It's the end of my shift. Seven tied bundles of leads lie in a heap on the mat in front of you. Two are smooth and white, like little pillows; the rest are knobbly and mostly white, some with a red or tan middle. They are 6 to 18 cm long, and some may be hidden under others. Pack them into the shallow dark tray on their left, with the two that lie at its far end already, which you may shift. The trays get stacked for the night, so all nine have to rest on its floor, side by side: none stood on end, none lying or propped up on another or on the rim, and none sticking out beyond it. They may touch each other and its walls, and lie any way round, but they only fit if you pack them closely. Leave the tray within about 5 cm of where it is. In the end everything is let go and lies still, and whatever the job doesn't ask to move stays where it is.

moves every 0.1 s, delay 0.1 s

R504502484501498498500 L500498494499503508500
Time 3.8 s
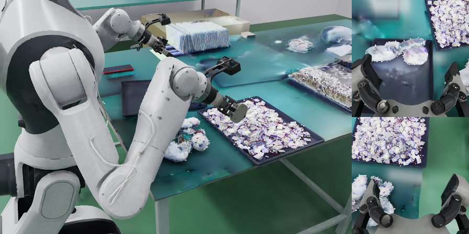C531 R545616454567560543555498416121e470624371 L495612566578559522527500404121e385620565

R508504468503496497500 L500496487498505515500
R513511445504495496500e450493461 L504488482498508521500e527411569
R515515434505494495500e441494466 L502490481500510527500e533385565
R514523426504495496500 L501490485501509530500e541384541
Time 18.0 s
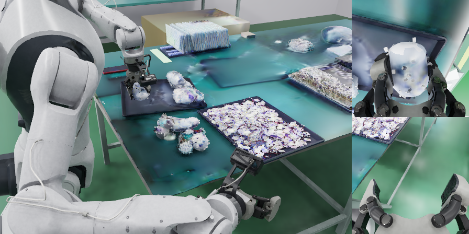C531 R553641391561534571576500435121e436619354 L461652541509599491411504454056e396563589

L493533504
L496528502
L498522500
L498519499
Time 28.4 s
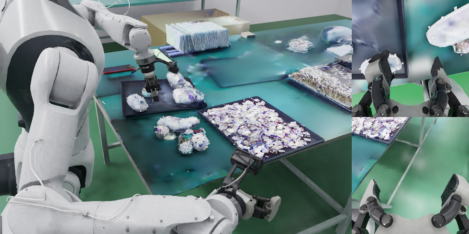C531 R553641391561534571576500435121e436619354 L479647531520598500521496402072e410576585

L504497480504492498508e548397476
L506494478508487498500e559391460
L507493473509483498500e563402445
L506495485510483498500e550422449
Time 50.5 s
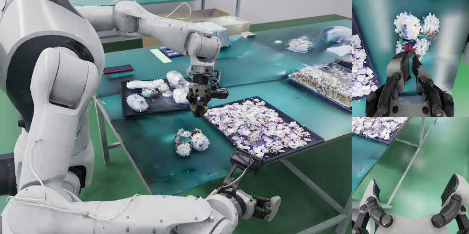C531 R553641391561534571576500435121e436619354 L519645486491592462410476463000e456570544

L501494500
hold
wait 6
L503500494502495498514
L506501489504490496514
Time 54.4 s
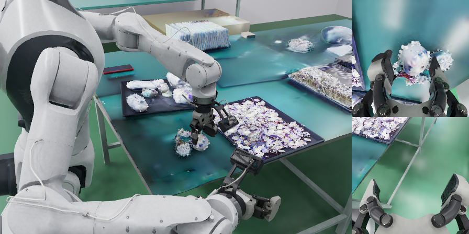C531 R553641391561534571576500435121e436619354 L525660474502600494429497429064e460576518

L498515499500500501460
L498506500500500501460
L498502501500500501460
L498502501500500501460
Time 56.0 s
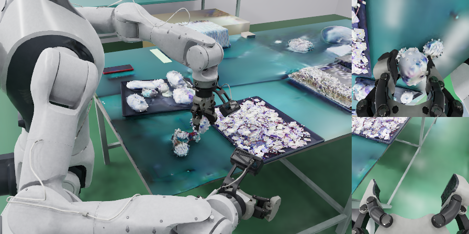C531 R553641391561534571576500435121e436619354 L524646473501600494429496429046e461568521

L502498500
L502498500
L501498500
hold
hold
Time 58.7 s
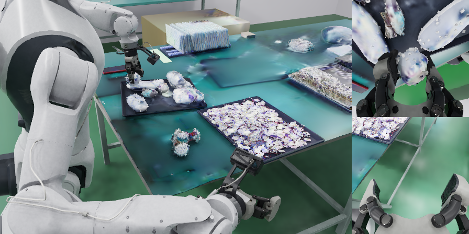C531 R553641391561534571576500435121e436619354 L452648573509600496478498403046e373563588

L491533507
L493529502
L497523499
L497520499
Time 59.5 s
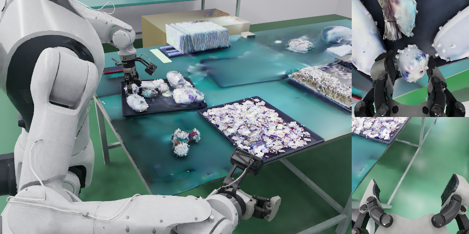C531 R553641391561534571576500435121e436619354 L449662577509600496480498402055e373565588

L499502499
hold
hold
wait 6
L500484500
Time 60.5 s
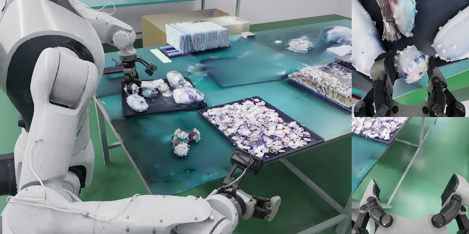C531 R553641391561534571576500435121e436619354 L449663577508600496480497402056e374565588

L500469500
L508458495500502497500
L512456488500504497500
L522471467500510496500
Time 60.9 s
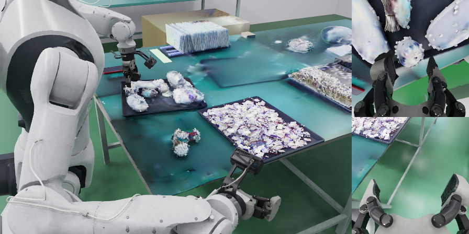C531 R553641391561534571576500435121e436619354 L448653575507600495479497402056e371564587

L531487451500515495500
L533496439499519495507
L533497438498519495507
L533498437498519496507
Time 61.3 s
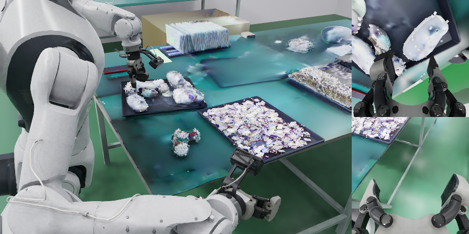C531 R553641391561534571576500435121e436619354 L460646555512599492459497409060e383563589

L533498437498518496500e556508498
L533498436498518496505e557512493
L533499436498518496500
L534499436498519495506
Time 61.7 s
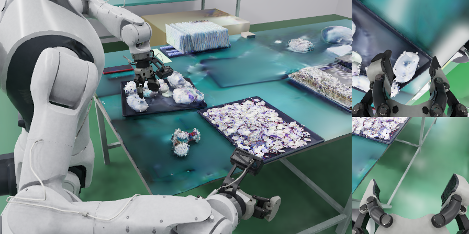C531 R553641391561534571576500435121e436619354 L473646529514598486437498422066e406564587

L534499437497518496500
L534500437497518497505
L535500437496518497500e551518467
L534500437496518497505e546521463
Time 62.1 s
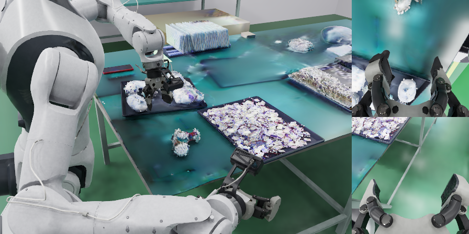C531 R553641391561534571576500435121e436619354 L487646504514597479419499441072e429567576

L533501436496517497500
L533501437496517497505
L533500438496517497500
L527500452497513497500
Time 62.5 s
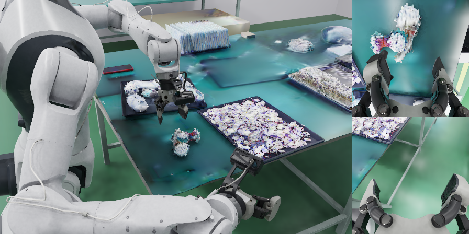C531 R553641391561534571576500435121e436619354 L499646479510595470407499464078e446573560

L520500464498509498500e517512468
L511500483499504499500e507510484
L504499493
L502499500
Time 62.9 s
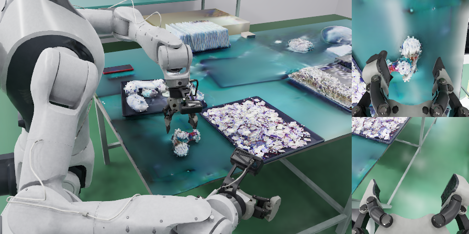C531 R553641391561534571576500435121e436619354 L506647467509594467403500474079e453576549

hold
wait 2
L500504500504501501500
L500510500509501502500
L499516498513502503500
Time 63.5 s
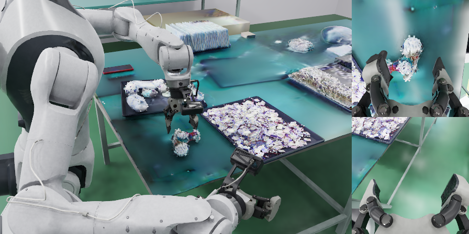C531 R553641391561534571576500435121e436619354 L506648467508595470403500475079e454576547

L500518499515502503500
L500520499512502503500
L501521499508501502500
L500527501504500501500
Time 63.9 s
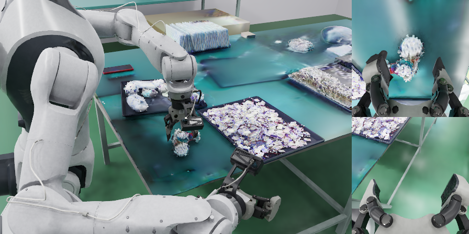C531 R553641391561534571576500435121e436619354 L506655466504599487403501477079e458576536

L499532500
L498528501e500509493
L498522500e500507494
L499511501501500500460
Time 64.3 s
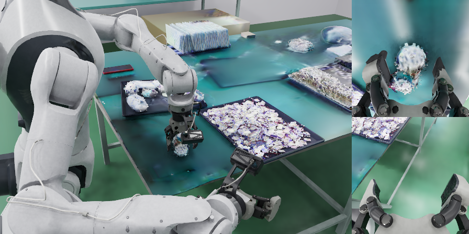C531 R553641391561534571576500435121e436619354 L506666466503599489403501477079e458580532

L499504500501500500460
L500500500500500500460
L500500500500500500460
L500500500500500500460
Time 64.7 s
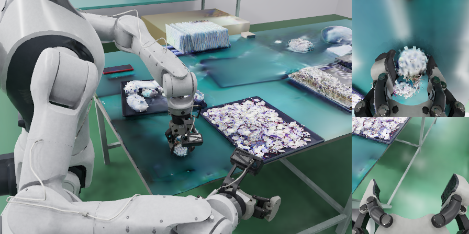C531 R553641391561534571576500435121e436619354 L506668466503599490403501478054e458581532

L500501501500500500460
L500500501500500500460
L492499498
L484498495
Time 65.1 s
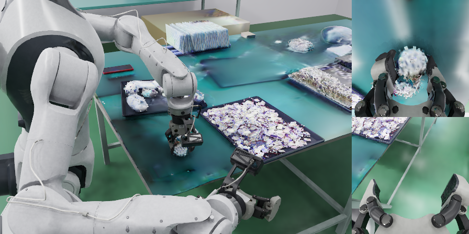C531 R553641391561534571576500435121e436619354 L505668466503599490403501477053e458581532

L484487494
L488477496
L497463499
L500456500
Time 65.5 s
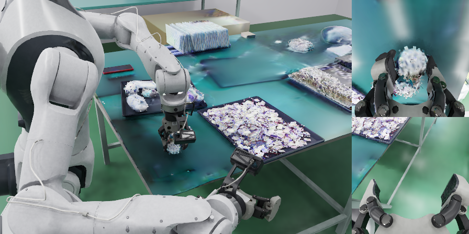C531 R553641391561534571576500435121e436619354 L499662464502599490403500478053e458578535

L503461500
L503470500
L502485501e501483500
L502494500e501487499
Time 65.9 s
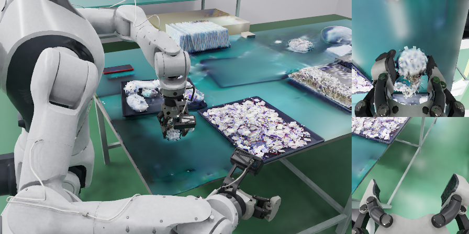C531 R553641391561534571576500435121e436619354 L499650464502599490403500478053e458572537

L501499502
hold
hold
hold
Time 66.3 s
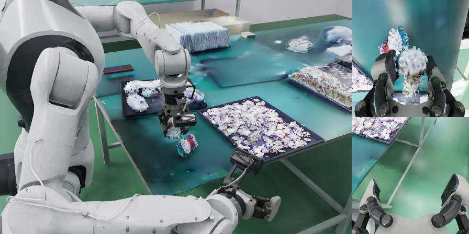C531 R553641391561534571576500435121e436619354 L500648465503599490403500478053e458569536

hold
hold
hold
hold
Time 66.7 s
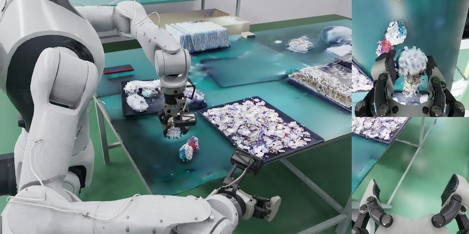C531 R553641391561534571576500435121e436619354 L500648465503599490403501478053e458569536

L497498518500493500490
L495497535501486500490
L494495557501480500490
L490493568501476499490
L490493574501474499490e467485555
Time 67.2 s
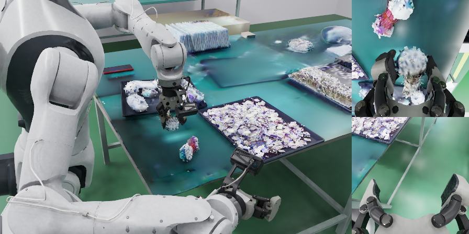C531 R553641391561534571576500435121e436619354 L498647480506599491410501456053e453567550

L489494572501474500490e463485549
L490494573501474499490
L489494573501475499490
L489495572501476500490
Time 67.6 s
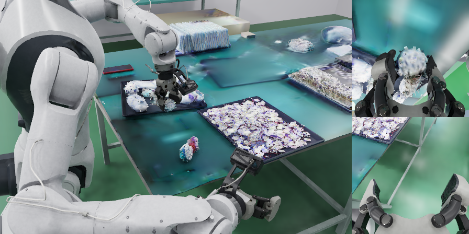C531 R553641391561534571576500435121e436619354 L494644509509599495432503426053e438563569

L489495572501477500490
L489496573501478500490
L488497573501478500490
L489498570501478500490
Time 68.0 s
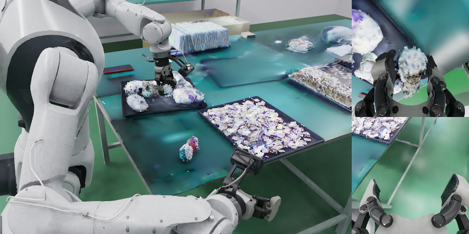C531 R553641391561534571576500435121e436619354 L490643534511599499456504411053e422561581

L489498568501479501490
L492512548501485501490
L495527530500491500490
L495539512500496501490
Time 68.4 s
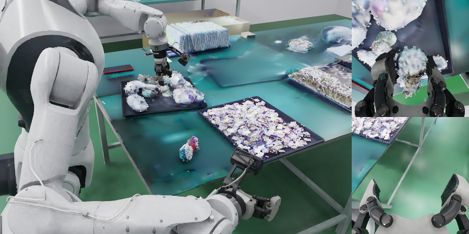C531 R553641391561534571576500435121e436619354 L487645560511599503482505402053e410562586

L496543506
L497537500
L497530500
L498523501
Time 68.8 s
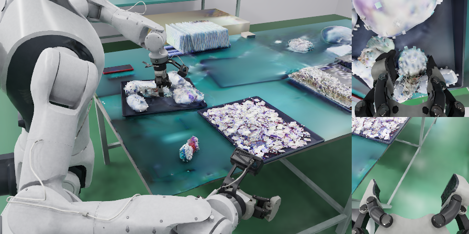C531 R553641391561534571576500435121e436619354 L486659562510599504485505401053e411567586

L498520501
L498512501500500500514
L498505500500500500510
L499502500500500500508
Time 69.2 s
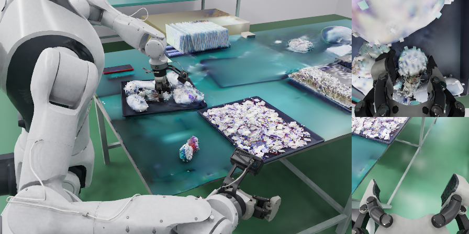C531 R553641391561534571576500435121e436619354 L486665562510599504485505401057e412570585

hold
hold
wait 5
L500484501
L500469501
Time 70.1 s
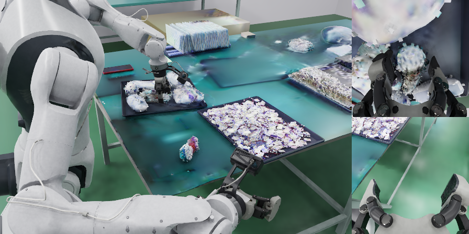C531 R553641391561534571576500435121e436619354 L485665562509599504485505401062e412569585

L505457494500503499500
L506456488500505499500
L511470469500516497500
L515485453500527496500
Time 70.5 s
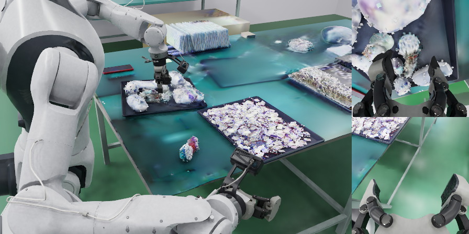C531 R553641391561534571576500435121e436619354 L486652561509600504482505402062e410565586

L516494440500532497500
L517496438500532497500
L517496437500532496500e533505484
L517497437500532496500e534507481
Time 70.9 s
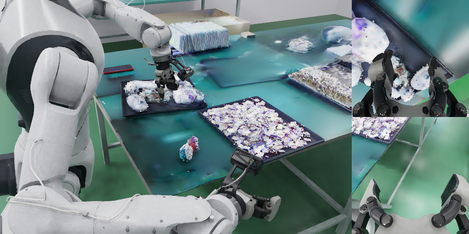C531 R553641391561534571576500435121e436619354 L493648537515599498440508421062e422563581

L515498436500532497500
L516498436500532497500
L516498437499532497505
L516498438498532498505
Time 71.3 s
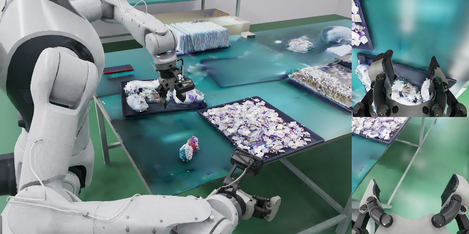C531 R553641391561534571576500435121e436619354 L499647511517598490411511456062e435565572

L516498439497531498500e531513467
L517498439497531497500e529516464
L515498438497530498500
L515498438498530498500
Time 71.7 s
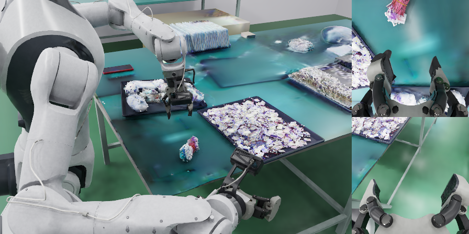C531 R553641391561534571576500435121e436619354 L506646487513597479401513500066e447569559

L513498451498523498500
L509499464498516499500
L505499483499508499500
L501499492
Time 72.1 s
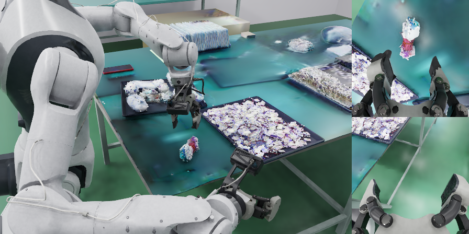C531 R553641391561534571576500435121e436619354 L510646471508596474405516528066e455571546

hold
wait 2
L501512498502500500500
L503524498504500499500
L502531497504500499500
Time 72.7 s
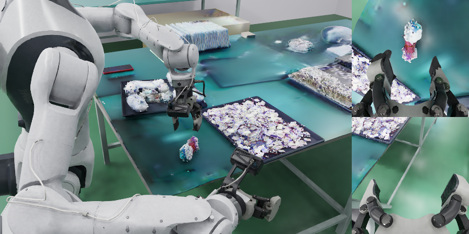C531 R553641391561534571576500435121e436619354 L511648469509596475406517530066e456572543

L502530497e504506486
L503531498e504505486
L505531502
L504526501
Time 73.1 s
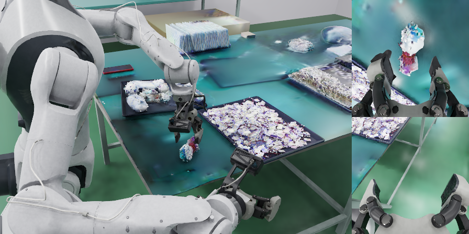C531 R553641391561534571576500435121e436619354 L513660468510597477406517531066e457576539

L501522498
L501512499501500501460e502500492
L499504499501500501460e502496495
L500500501501500500460
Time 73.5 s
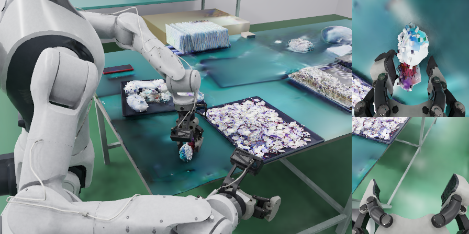C531 R553641391561534571576500435121e436619354 L513668467509597478406516530055e457579536

L501499501501500499464
L500499501500500499465
L500499501500500500466
L501500501500500500466
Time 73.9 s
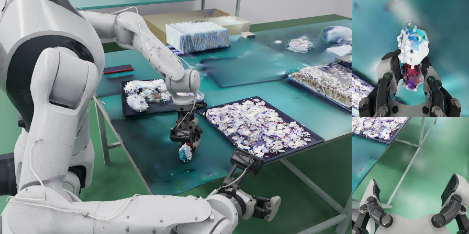C531 R553641391561534571576500435121e436619354 L513667467510597478406516530035e457578535

L500489501
L498478500
L499466501
L500461501e501469506
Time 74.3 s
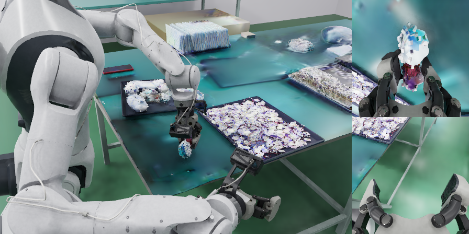C531 R553641391561534571576500435121e436619354 L512662467509597478406516530035e457575537

L500466500e501469503
L501474502
L500487503
L501495502
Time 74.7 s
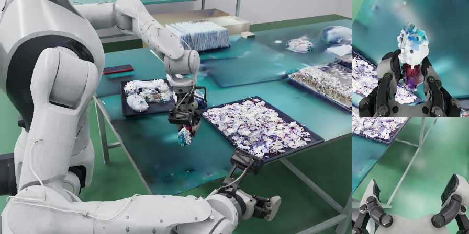C531 R553641391561534571576500435121e436619354 L512650467509597478406516531034e458566539

hold
hold
L495500512500492500490
L490499524500484500490
L484499539501476500490
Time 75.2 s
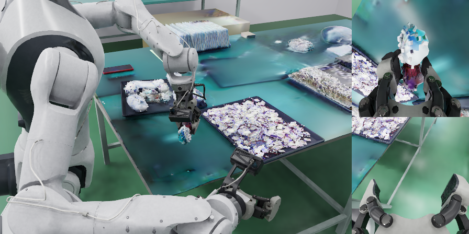C531 R553641391561534571576500435121e436619354 L511650470512597479404516523034e456565542

L480499546500471500490
L478500549500470501490
L478500548500470501490
L478499547500470500490e472507538
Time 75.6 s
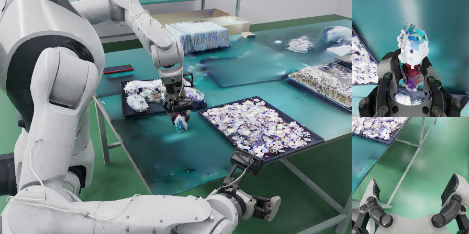C531 R553641391561534571576500435121e436619354 L504649489519597486403516481034e448562558

L478499547500470500490e470509536
L476500547499470501490
L475500551499470501490
L474500556500469500490
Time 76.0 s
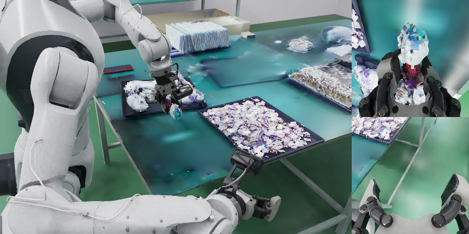C531 R553641391561534571576500435121e436619354 L497649506524597494418517446034e438564570

L472500559500469501490
L471500558499470501490e452507527
L473499559500469500490e451508523
L476504550500471500490
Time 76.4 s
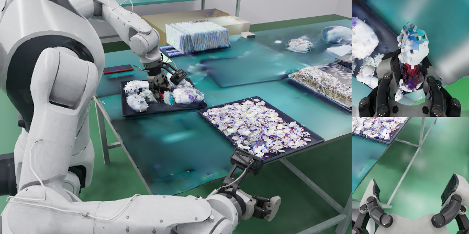C531 R553641391561534571576500435121e436619354 L486648533523597507455517412034e419565583

L480508543499474500490
L486522525499486500490
L493535512500496501490
L495534503
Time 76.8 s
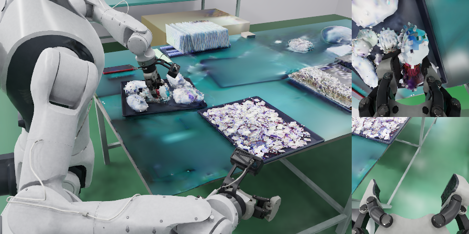C531 R553641391561534571576500435121e436619354 L480653547522597512481517403034e408568587

L497527501
L499521499
L498519499
L499511499500500500514
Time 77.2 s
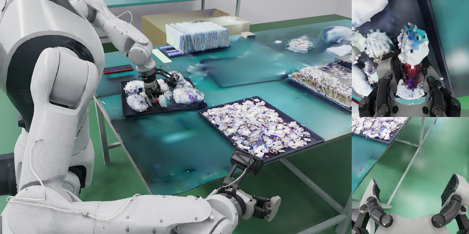C531 R553641391561534571576500435121e436619354 L479663548520597512481516403034e409572586

L499505500500500500512
L500501500500500500511
hold
hold
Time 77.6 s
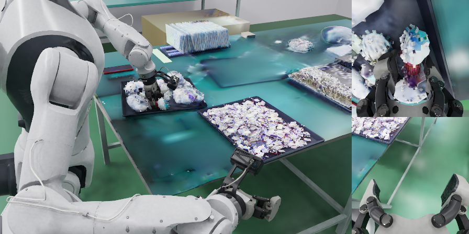C531 R553641391561534571576500435121e436619354 L479665548520597513481516403045e410573586

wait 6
L498485499
L497470498
L499455500
L498448503
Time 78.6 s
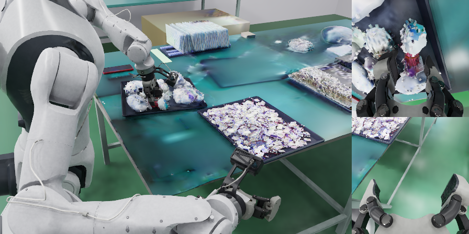C531 R553641391561534571576500435121e436619354 L477661547519597512481516403046e409571586

L497447515495501490524
L497448526490501482524
L492448538488499479540
L492445541488500478530
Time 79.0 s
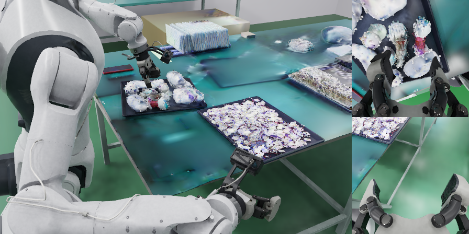C531 R553641391561534571576500435121e436619354 L475638554534594502480509402072e387564589

L493456535490499483532
L495467528493498487518
L498482514497499493510
L499493507
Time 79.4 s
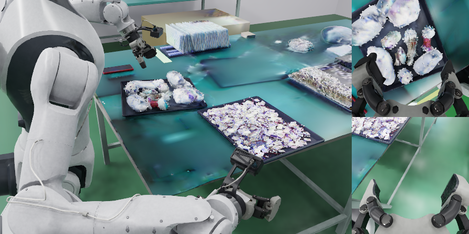C531 R553641391561534571576500435121e436619354 L473624564552585490480501402108e363564584

L500498500
hold
hold
hold
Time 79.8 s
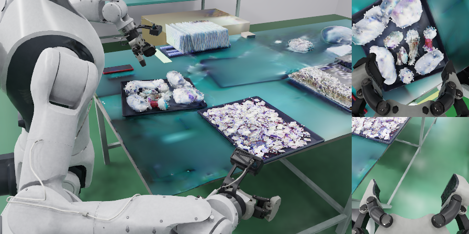C531 R553641391561534571576500435121e436619354 L472622566554584490481501402110e361564584

hold
hold
hold
hold
